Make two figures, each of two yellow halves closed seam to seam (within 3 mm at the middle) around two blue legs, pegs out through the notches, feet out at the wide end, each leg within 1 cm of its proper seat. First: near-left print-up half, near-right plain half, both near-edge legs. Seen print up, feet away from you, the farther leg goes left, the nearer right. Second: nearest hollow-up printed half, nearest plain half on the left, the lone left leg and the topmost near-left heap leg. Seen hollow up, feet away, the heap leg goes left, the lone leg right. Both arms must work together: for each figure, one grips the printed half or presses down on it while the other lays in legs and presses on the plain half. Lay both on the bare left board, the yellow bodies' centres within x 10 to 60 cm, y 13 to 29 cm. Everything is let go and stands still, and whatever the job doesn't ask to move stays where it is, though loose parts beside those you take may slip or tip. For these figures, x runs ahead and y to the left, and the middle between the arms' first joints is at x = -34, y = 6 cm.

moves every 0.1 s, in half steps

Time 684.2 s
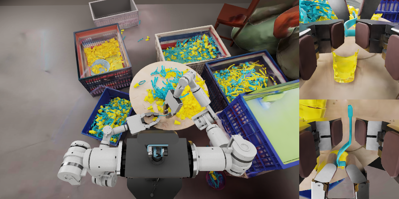C563 R536828383483598486539494408028e608763355 L521829379592511537537500407022e413805258

hold
hold
hold
hold
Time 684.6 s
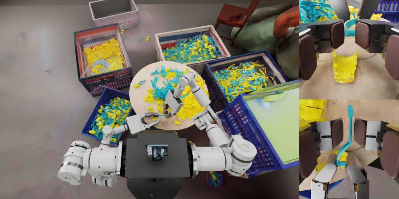C563 R536828383483598486539494408027e608763355 L521829379592511537537500407022e413805258

hold
hold
hold
hold
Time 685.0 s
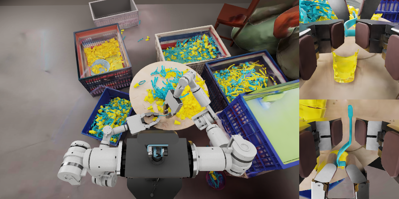C563 R536828383483598486539494408029e608763355 L521829379592511537537500407022e413805258

hold
hold
hold
hold
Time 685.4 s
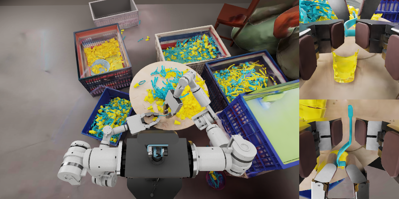C563 R536828383483598486539494408029e608763355 L521829379592511537537500407022e413805258

hold
hold
hold
hold
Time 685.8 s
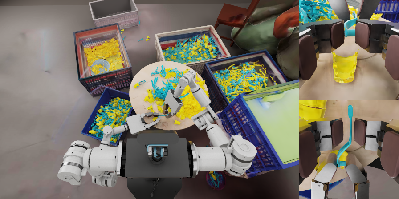C563 R536828383483598486539494408026e608763355 L521829379592511537537500407022e413805258

R500504497501498499500
R502506496
R502504496501500499491
R501500499500500500493
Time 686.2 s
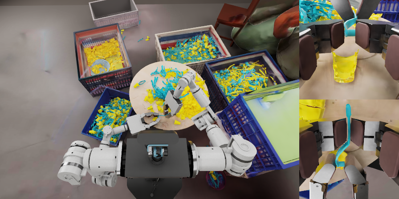C563 R536829382483598487540495408020e608764354 L521829379592511537537500407022e413805258

R500500500
R500502500
R499502499500500500493
R499502499500500500493
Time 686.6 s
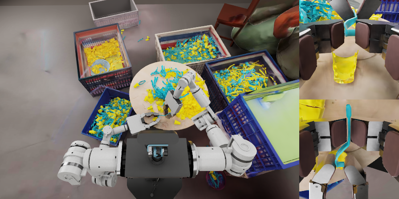C563 R536829382483598487540495408013e608764354 L521828379592511537537500407022e413805258

hold
hold
hold
hold
